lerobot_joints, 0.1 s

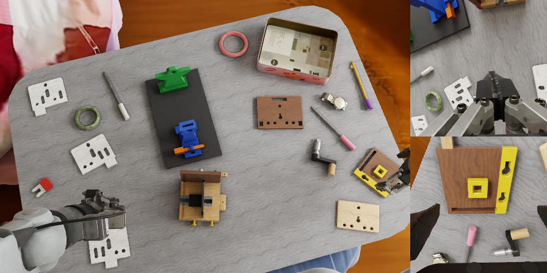R joints -86 -32 -6 111 -97 7 13, 287 -453 92, 21 18 -96, -57 82 3, 100. L joints 92 45 -27 -130 -42 3 7, 363 199 201, 33 -33 -89, -90 19 -40, 0. Camera 106 63 1254, 31 -9 -95, -26 -97 0
{"right_j1.pos": -86.5, "right_j2.pos": -31.9, "right_j3.pos": -5.6, "right_j4.pos": 111.1, "right_j5.pos": -97.2, "right_j6.pos": 6.6, "right_j7.pos": 12.8, "right_grip.pos": 100, "left_j1.pos": 92.4, "left_j2.pos": 44.7, "left_j3.pos": -27.3, "left_j4.pos": -130.4, "left_j5.pos": -41.6, "left_j6.pos": 3.3, "left_j7.pos": 7.2, "left_grip.pos": 0}

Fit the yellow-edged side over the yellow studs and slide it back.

{"right_j1.pos": -87.0, "right_j2.pos": -31.3, "right_j3.pos": -5.6, "right_j4.pos": 110.7, "right_j5.pos": -97.5, "right_j6.pos": 6.6, "right_j7.pos": 11.4, "right_grip.pos": 100, "left_j1.pos": 92.4, "left_j2.pos": 44.7, "left_j3.pos": -27.3, "left_j4.pos": -130.4, "left_j5.pos": -41.6, "left_j6.pos": 3.3, "left_j7.pos": 7.2, "left_grip.pos": 0}
